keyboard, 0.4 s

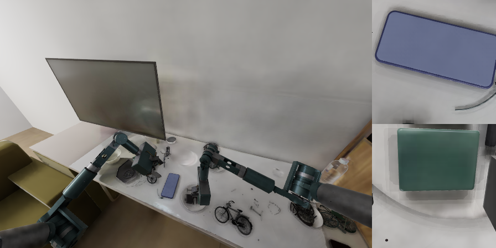R 78 698 356, 1 100 -1, -2 1 100, 50. L -154 596 458, 57 82 1, 2 0 -100, 80. Base. Camera 748, -1 54 84, 100 1 0

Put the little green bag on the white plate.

R> d55 r62 w22 z30
